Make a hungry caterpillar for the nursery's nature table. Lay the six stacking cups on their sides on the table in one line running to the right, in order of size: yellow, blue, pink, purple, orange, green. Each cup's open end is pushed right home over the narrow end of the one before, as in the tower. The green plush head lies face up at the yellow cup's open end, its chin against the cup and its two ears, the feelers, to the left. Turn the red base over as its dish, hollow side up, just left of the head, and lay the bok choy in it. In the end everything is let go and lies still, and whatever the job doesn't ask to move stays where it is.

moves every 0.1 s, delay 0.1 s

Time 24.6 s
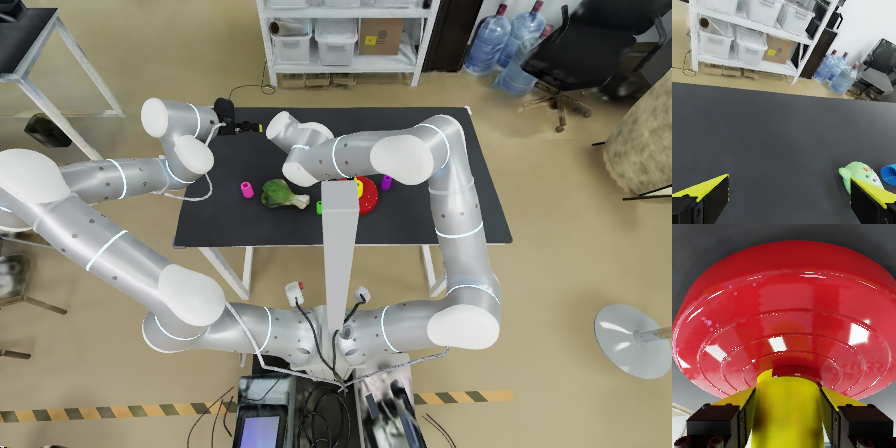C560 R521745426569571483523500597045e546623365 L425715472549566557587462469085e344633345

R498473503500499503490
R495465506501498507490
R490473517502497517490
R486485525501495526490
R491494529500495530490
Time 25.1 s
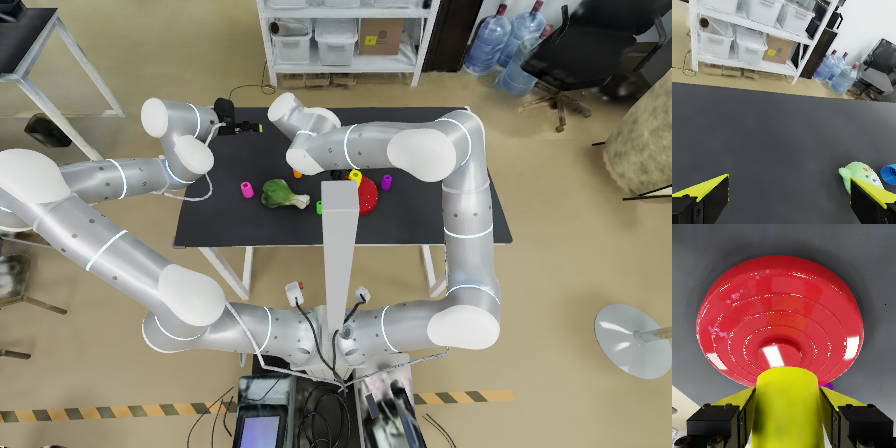C560 R517735431557581487518503598045e556617363 L425715472549566557587462469085e344633345

R493500531500496532490
R494502530500496533490
R494502529500495533490
R494503529499495533490
R493504530499496533490
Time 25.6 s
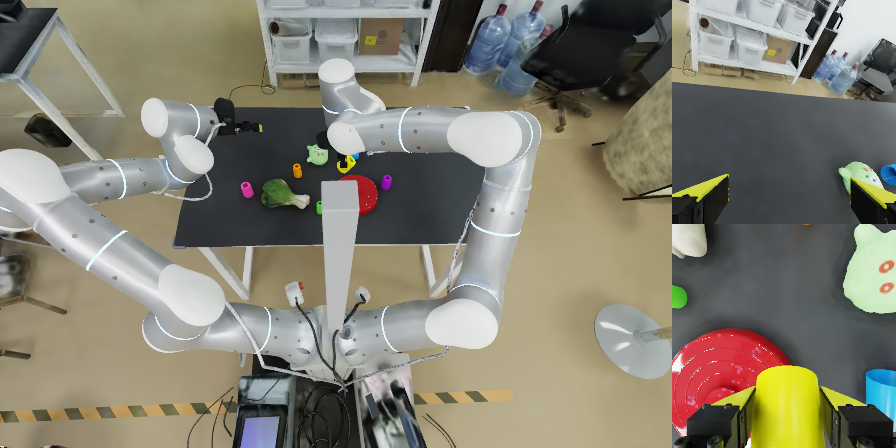C560 R509734448503600492501508600045e586619369 L425715472549566557587462469085e344633345

R492504532499496532490
R491503533499496533490
R489502534499496533490
R489502535499496533490
R489507530499498528490
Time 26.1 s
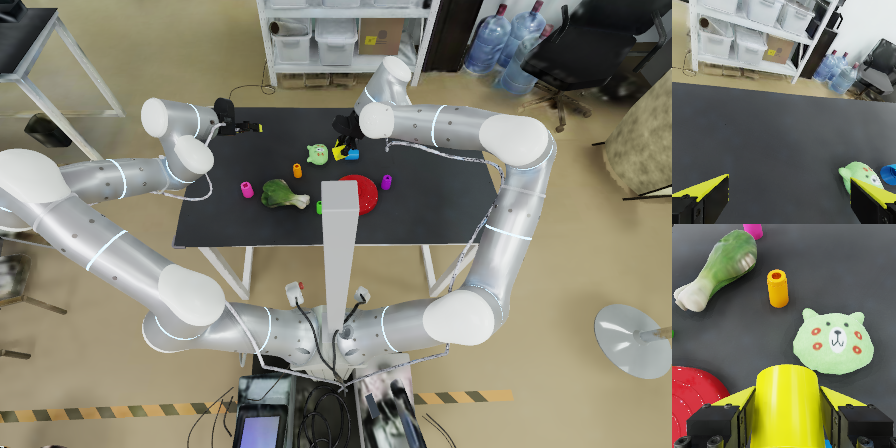C560 R504735463449585488484504599045e606635378 L425715472549566557587462469085e344633345

R490511526499499523490
R492519515499499514490
R494524508498500507490
R495522501499500503490
R496519499
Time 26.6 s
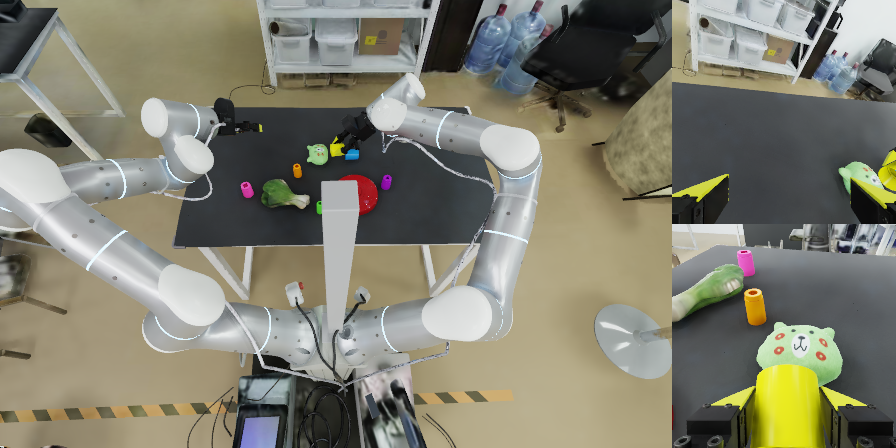C560 R501743472428568486481500598045e613653385 L425715472549566557587462469085e344633345

R497513498
R497510498
R497505499
R498502499
hold
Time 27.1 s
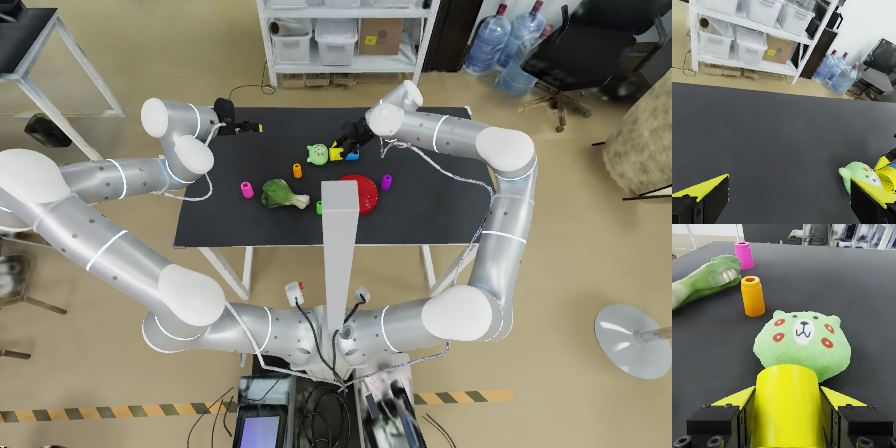C560 R500748472428568486481500598045e612656387 L425715472549566557587462469085e344633345

hold
R500503501
R501506502
R502507502
R503506501
R504503500
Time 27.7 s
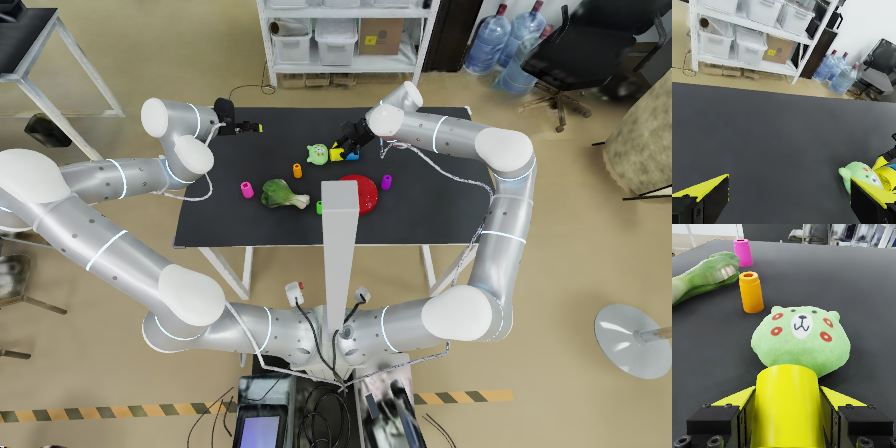C560 R501750472428568486481500598045e612657387 L425715472549566557587462469085e344633345

R505502499
R507502497
R506502494
R505502494
R504502496
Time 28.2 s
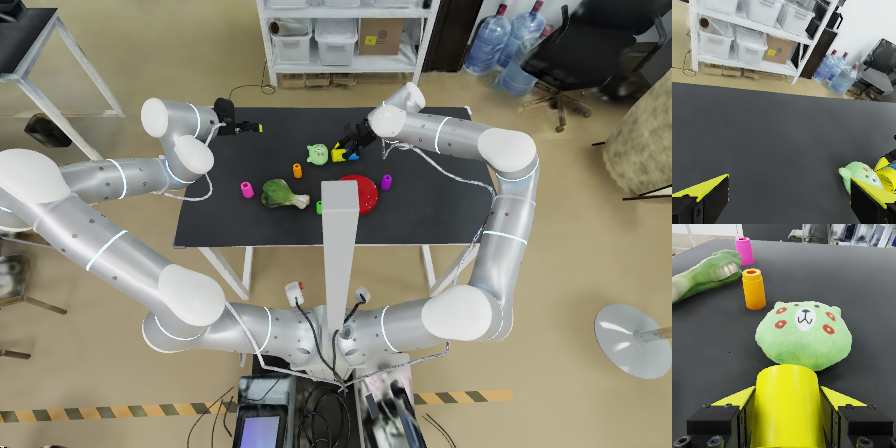C560 R503750471427567486481499598045e614657386 L425715472549566557587462469085e344633345

R504502499499503500490
R503502501499506500490
R503502502500507499490
R502502502500508499490
R502502501499507500490
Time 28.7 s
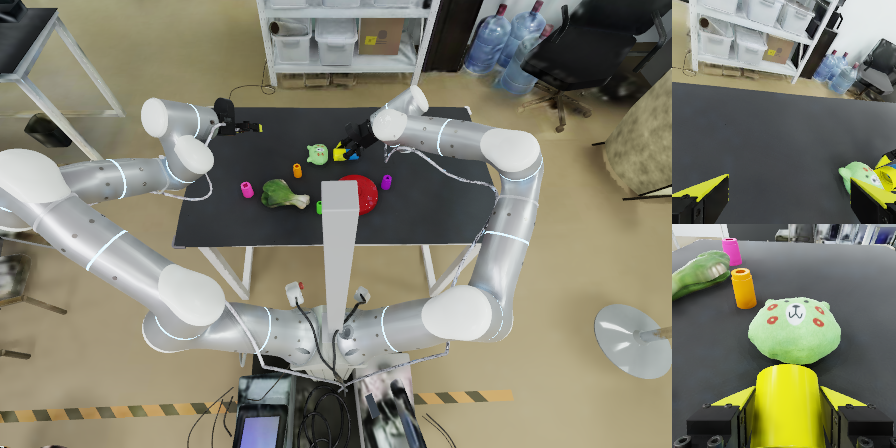C560 R504750473426567493490499600045e615655385 L425715472549566557587462469085e344633345

R503501499499506500490
R503501499500503499490
R501502497
hold
hold
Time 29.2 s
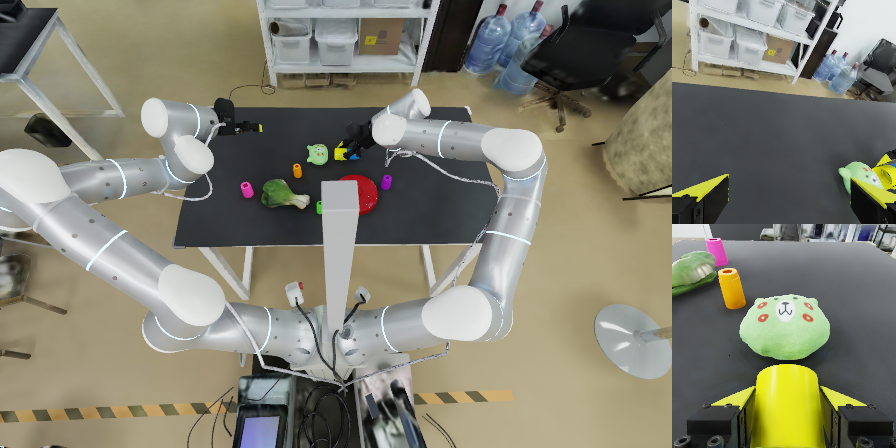C560 R505750474426568498497500600045e615653384 L425715472549566557587462469085e344633345

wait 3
R500501499499500500521
R500501499499500500521
R500501500500500500517
hold
hold
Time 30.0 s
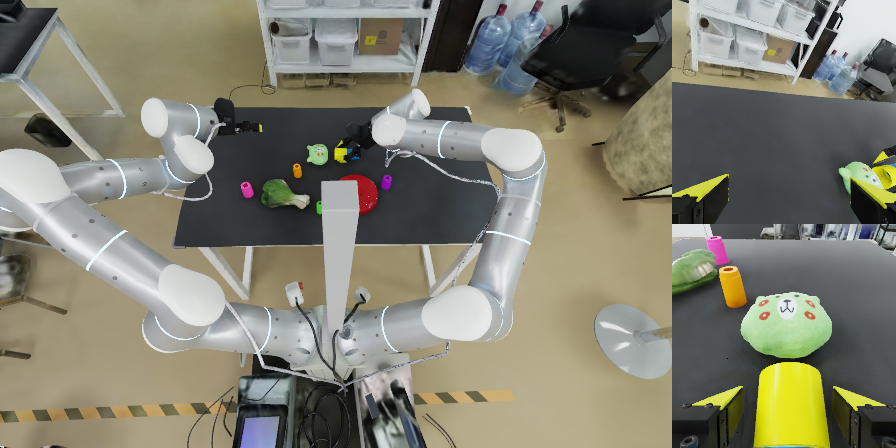C560 R505750473427568498497500600065e615653384 L425715472549566557587462469085e344633344

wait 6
R501492500 L491499498
R503485500 L481497496
R501471498501499499500 L459494492
R497460496502498497500 L444491488
R474462485506494489500 L433488486
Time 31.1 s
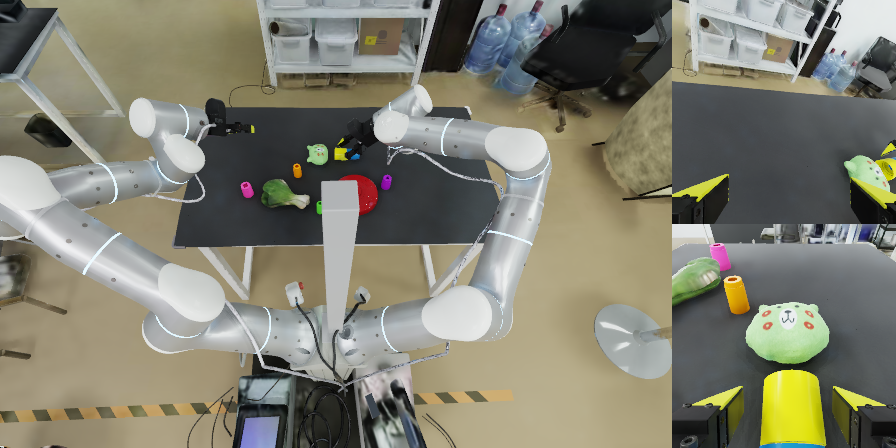C560 R506745473427569497497501600065e614649383 L416714469550566556587462468085e341632338

R455469476509490483500 L431486485
R437479463509486480500 L431485485
R434486462509486478500 L431486485
R434495462509485477500 L431486486
R434498463510485477500 L430487486
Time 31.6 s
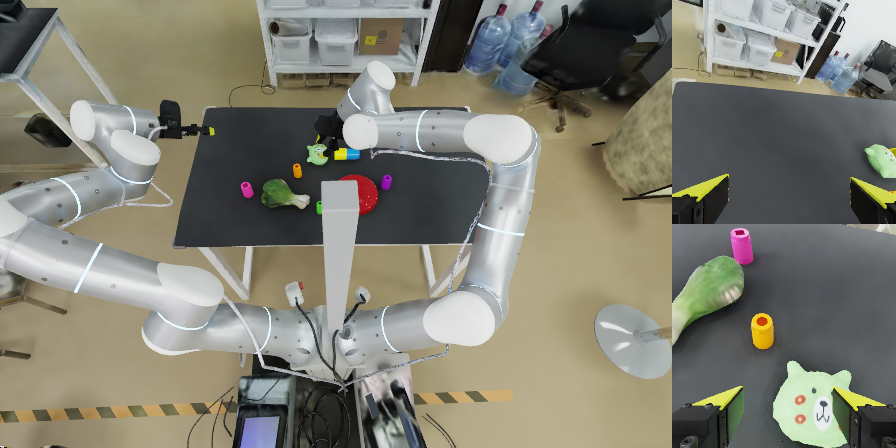C560 R484732461452588499479490597065e594632378 L383709461551566556586461467085e337625318

R434500465510486478500 L429487487
R433500465510486478500 L427487487500497501500
R433500466511486478500 L436490489500497501500
R431499467511486478500 L444491492501497502500
R431500467511486478500 L464495495
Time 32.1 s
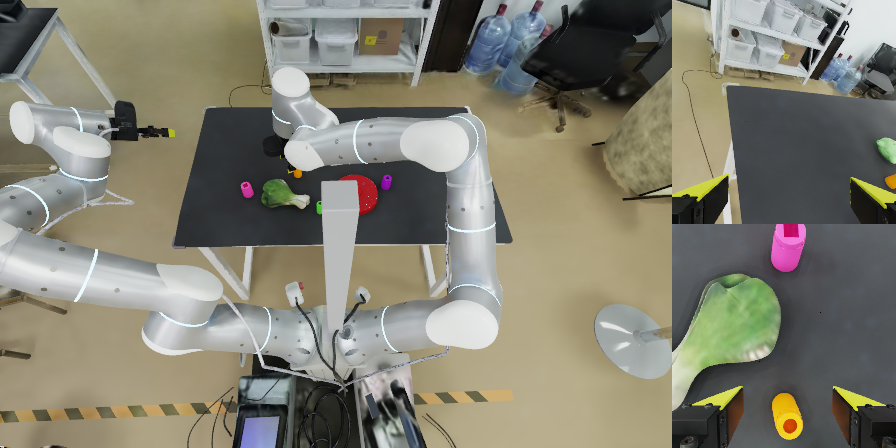C560 R454733444488599507453488588065e557625371 L354704454550566556586462468085e341619307

R429500468511487478500 L476497497
R430501468511487479500 L489499498
R428502468510487481500 L494499499
R438503471509489484500 L497499500
R446504476508491487500 L498500500
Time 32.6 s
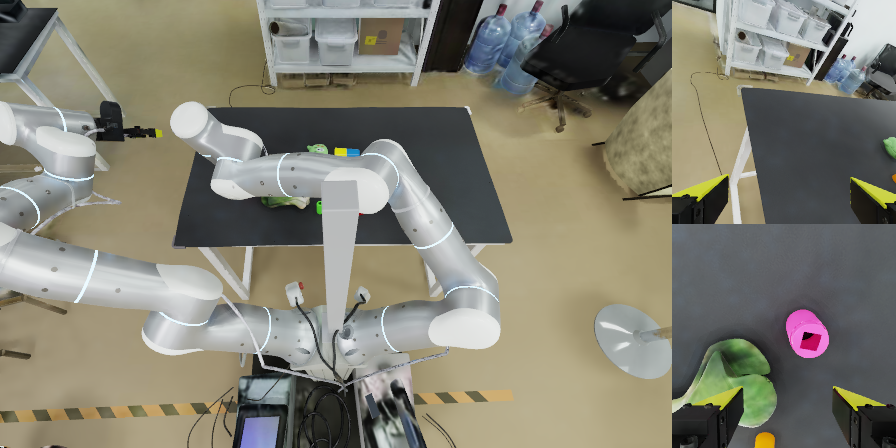C560 R426733429523594525433497574065e519635356 L347703453549566557587463469085e341618305

R464503484505494492500
R474502490504497496500
R488499497502499498500
R494498499
R499498501
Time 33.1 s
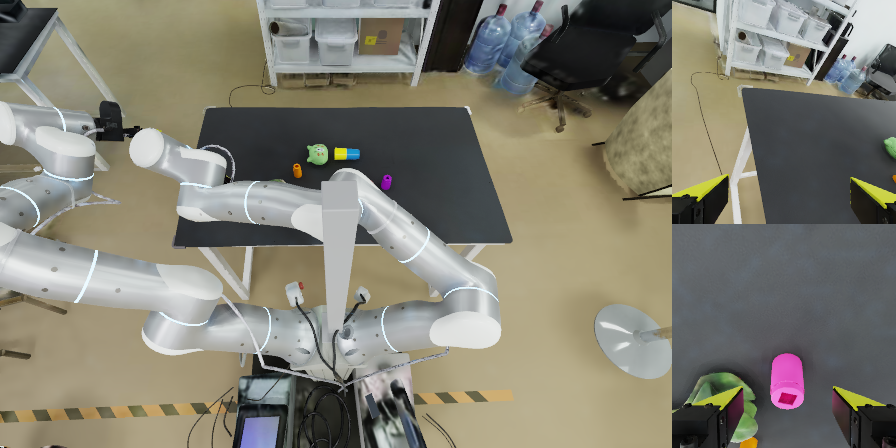C560 R413735423531590532427500568065e503648347 L346703453549566557587463469085e341618305

hold
hold
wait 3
R502505502
R504510503
R509519506
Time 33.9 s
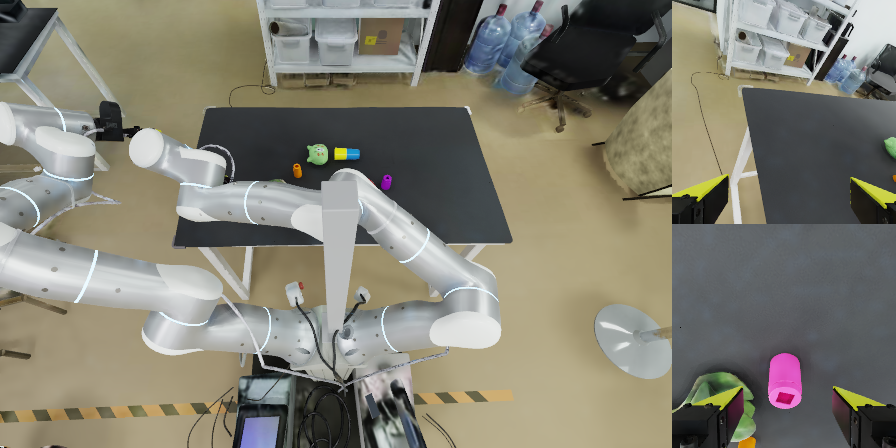C560 R412735423530589533427500568065e503648347 L346703453549566557587463469085e341618305

R512524509
R514526511
R513526511
R511523509
R510522507
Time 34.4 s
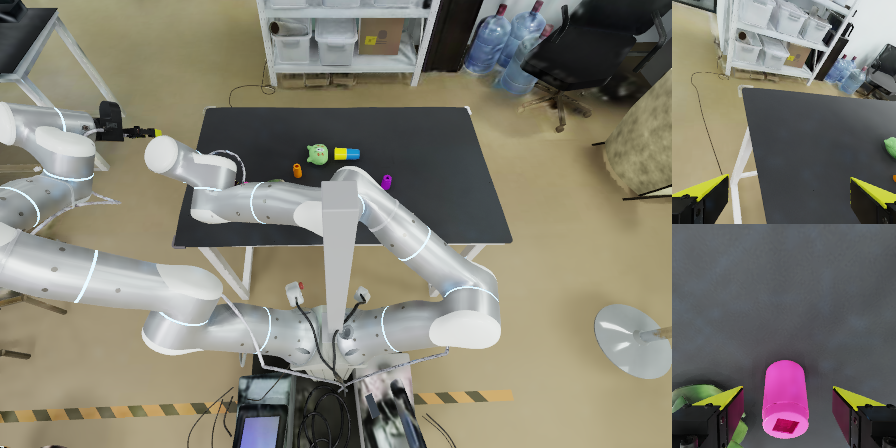C560 R416745427530589533427499568065e504649350 L346703453549566557587463469085e341618305

R507515505
R506510504
R503505503
R502503502
R501502501
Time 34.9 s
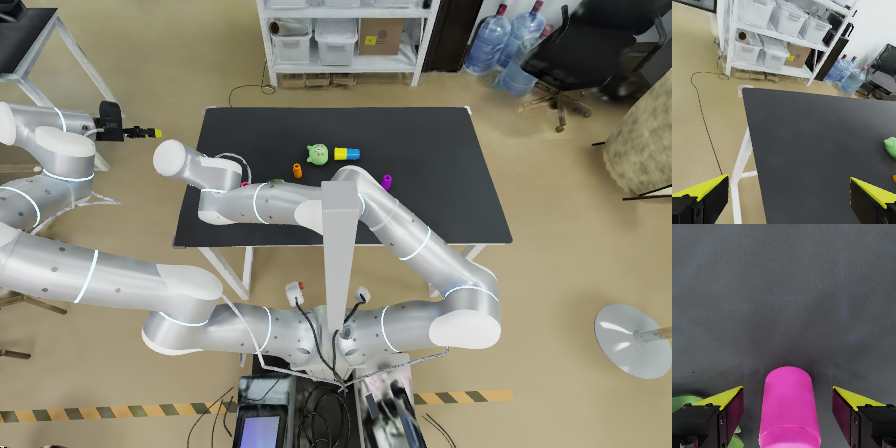C560 R418750429531589533427500568065e505651352 L346703453549566557587463469085e341618305

hold
hold
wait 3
R500500500500500500460
R500500500500500500460
R500500500500500500460
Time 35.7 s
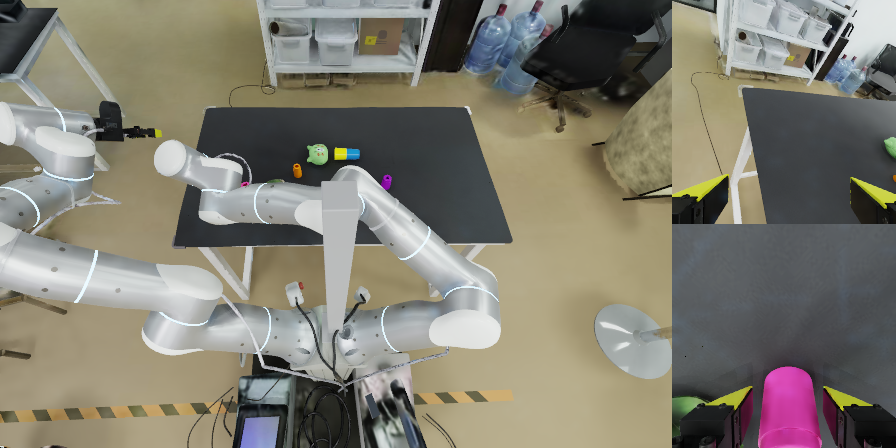C560 R419751429531589533427500568044e505651352 L346703453549566557587463469085e341618305

R500500500500500500463
R500500500500500500463
R500500500500500500463
R500492500
R500484500
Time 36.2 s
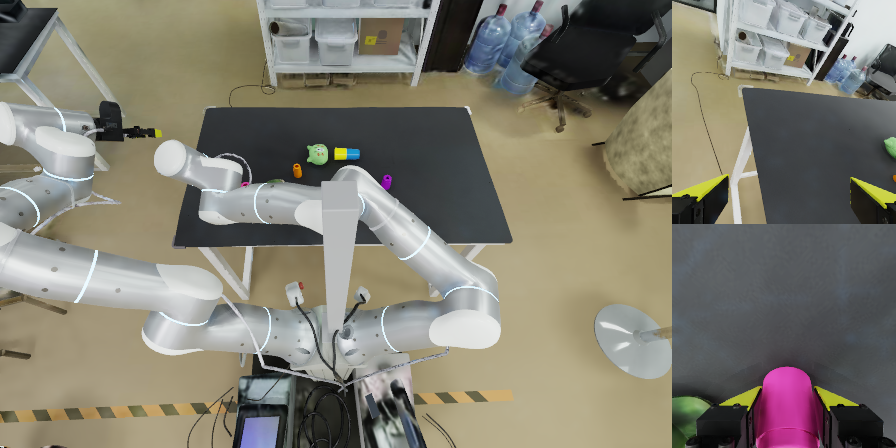C560 R419751429531589533427500568037e505650352 L346703453549566557587463469085e341618305

R504467502499500502490
R508453503498501505490
R526449510495504511490
R541452516493505515490
R559459522490507517490
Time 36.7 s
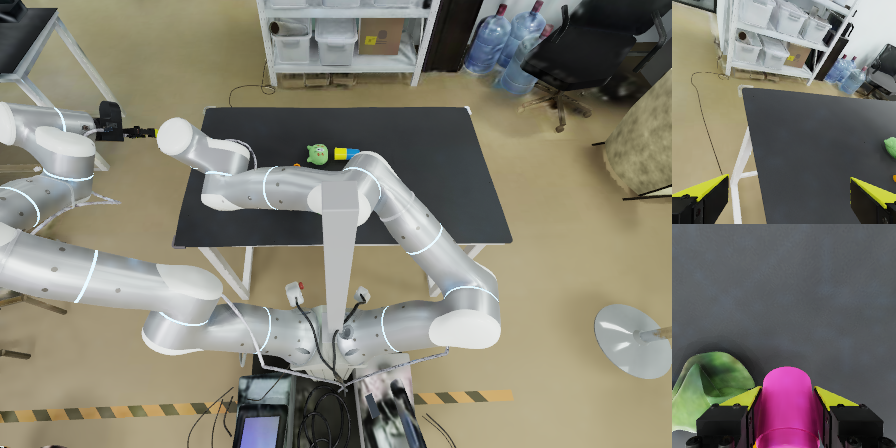C560 R424736431523593528429496570037e516638355 L346703453549566557587463469085e341618305

R565465523489507518490
R568474523488507519490
R569480522488508520490
R571488523488508520490
R572493523488508520490
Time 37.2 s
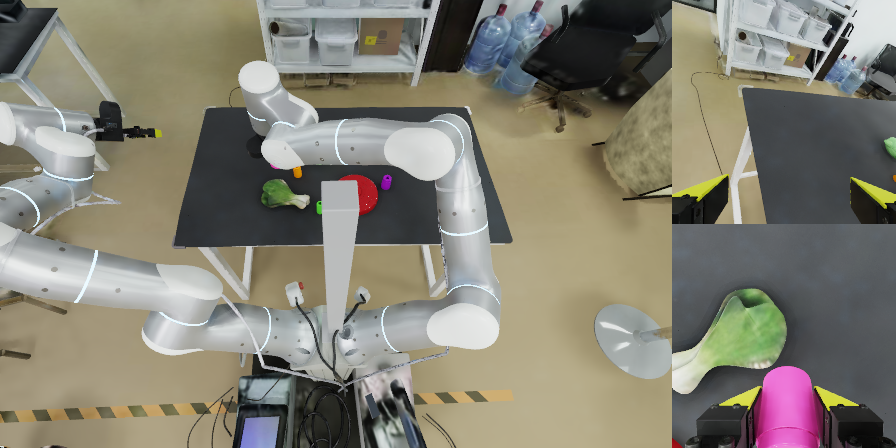C560 R453723443492599509439488579037e556622367 L346703453549566557587463469085e341618305

R572497524487508521490
R572498524487508521490
R572497526488510521490
R570496527488510522490
R569497527488509522490
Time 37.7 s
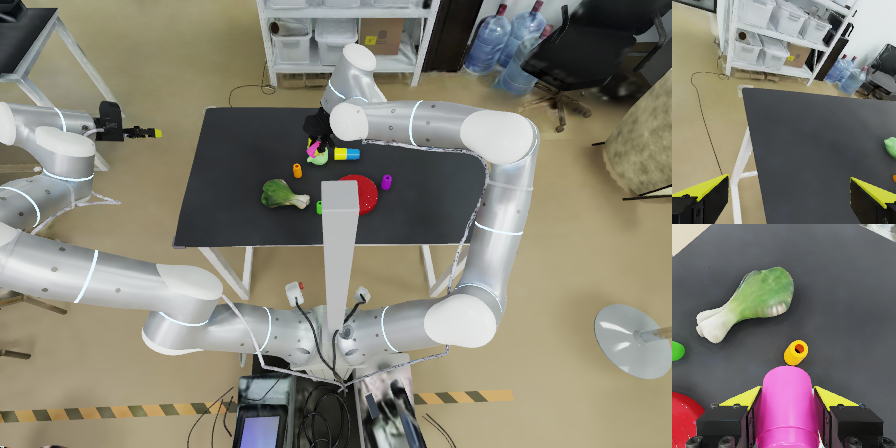C560 R485722454458590490454488588037e594626374 L346703453549566557587463469085e341618305

R569499529489509521490
R567504530489509521490
R566510529489509520490
R565520530490510519490
R563526529490509519490
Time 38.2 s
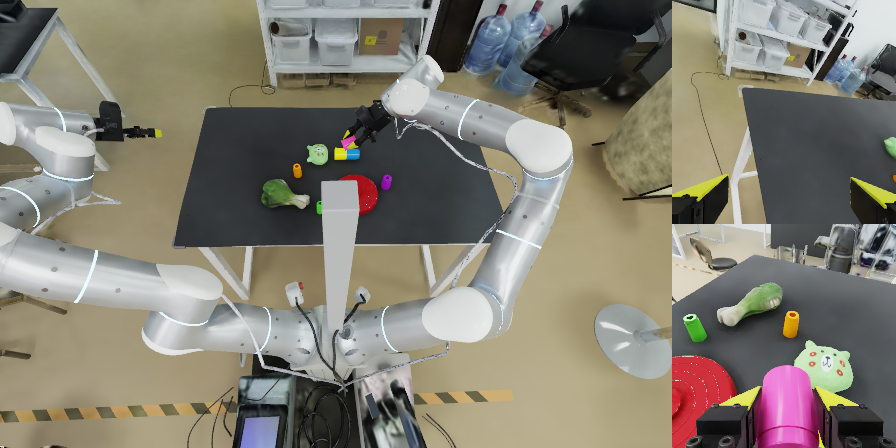C560 R515726465428566480468493594037e621642376 L346703453549566557587463469085e341618305

R557533526490508517490
R550536525491508515490
R529534517494505510490
R511532512497504506490
R494522504499501503490
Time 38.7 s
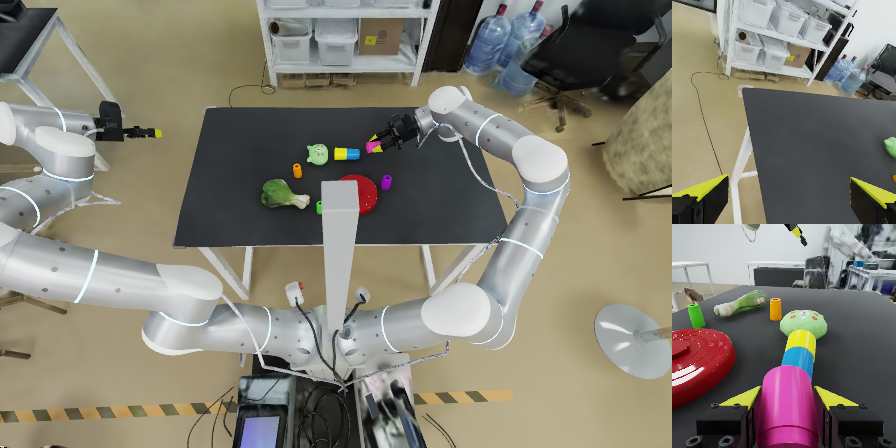C560 R538742475413545481479500598037e632661378 L346703453549566557587463469085e341618305

R489517501
R491510501
R494506501
R498502501
hold
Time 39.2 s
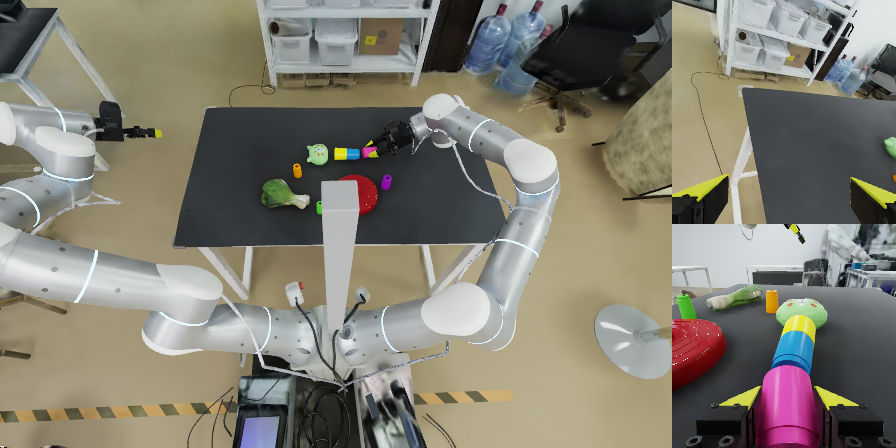C560 R534749475412543481479501598037e630666381 L346703453549566557587463469085e341618305

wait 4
R498502501
R495504501
R492505500
R490504499
R490502499
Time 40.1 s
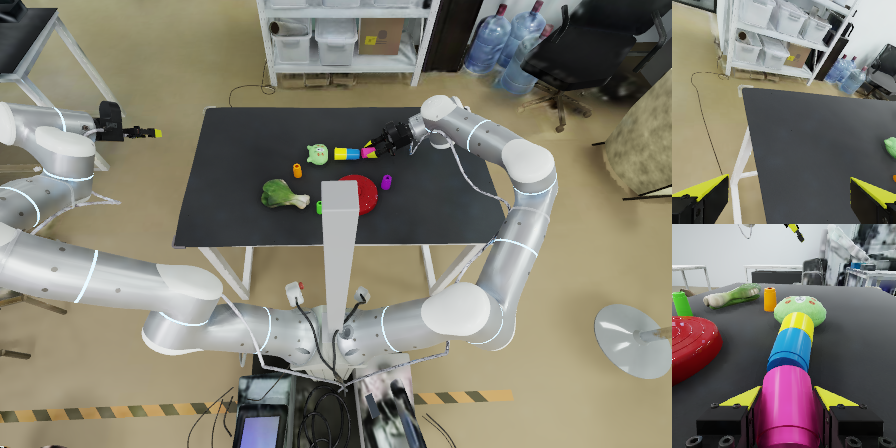C560 R533750476412543482480500598037e630667382 L346703453549566557587463469085e341618305

R491501498
R492500495
R492500492
R493500492
R494500494
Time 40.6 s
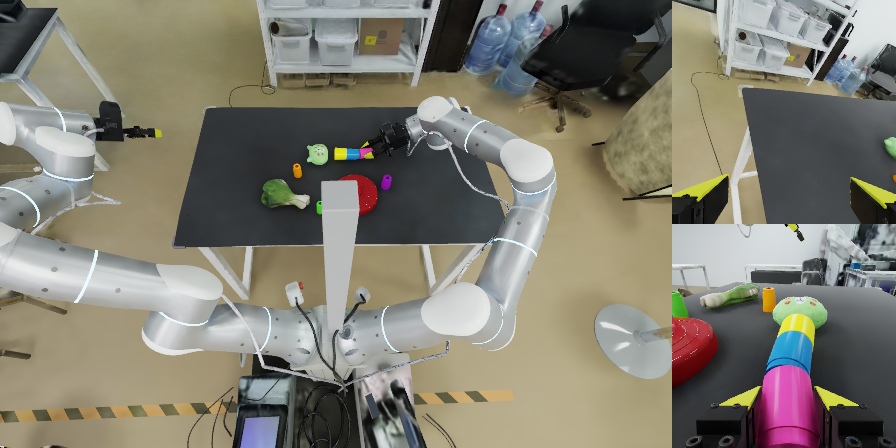C560 R530751475412543482480500598037e629666382 L346703453549566557587463469085e341618305

R496500497499503501490
R496500498499506501490
R497501496499508500490
R497500495500509500490
R496500493499507500490
